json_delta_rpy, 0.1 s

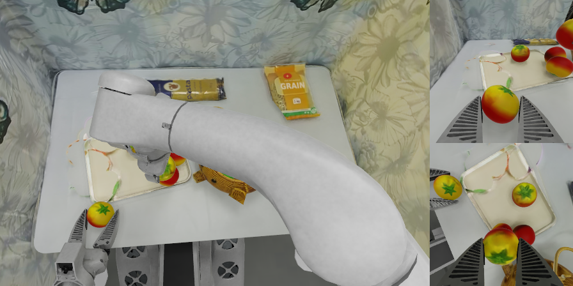R 501 33 133, 3 0 -100, 95 -32 3, 68. L 397 209 29, 84 -7 -54, -8 -100 1, 78. Camera 297 -37 829, 35 -11 -93, -8 -99 9

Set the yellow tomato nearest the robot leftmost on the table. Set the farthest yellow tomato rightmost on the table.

{"right": {"position": {"x": -14.9, "y": -1.7, "z": -0.7}, "rotation": {"roll": -2.4, "pitch": 1.1, "yaw": 7.4}, "grip": 0.43}, "left": {"position": {"x": 0.3, "y": 0.4, "z": 0.1}, "grip": 0.72}}
